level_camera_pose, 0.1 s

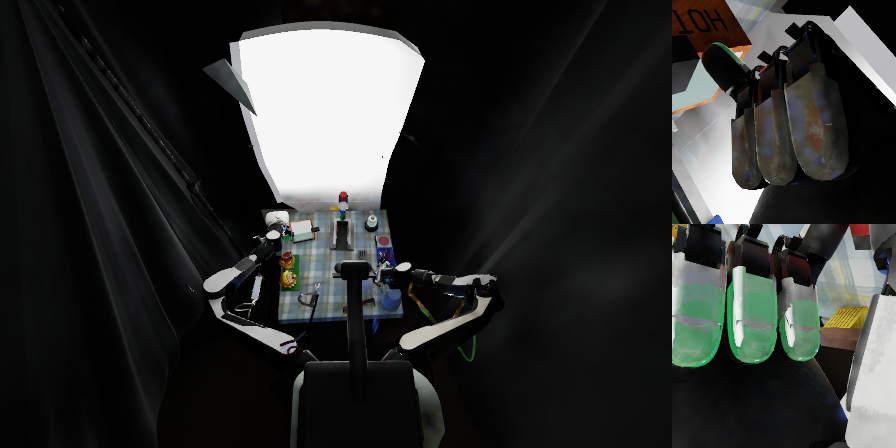R 114 1214 523, 1 100 0, 100 -1 -1, 13, tips 50 97 67, 58 66 76, 27 85 -5, 45 78 -12, 57 80 -32. L -211 1172 710, 56 82 14, -23 -1 97, 31, tips 37 -102 74, 40 -49 79, 18 -76 6, 34 -76 -8, 49 -75 -21. Camera 1256, 0 84 55, 100 0 0
R529804381501600500600499499013t500500500i500500500m500500500r500500500l500500500 L447793428556582514477499597031t500500500i500500500m500500500r500500500l500500500

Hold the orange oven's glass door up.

R519802378500600500600500503000 L448795428555582514477499597032t500501500i500499500
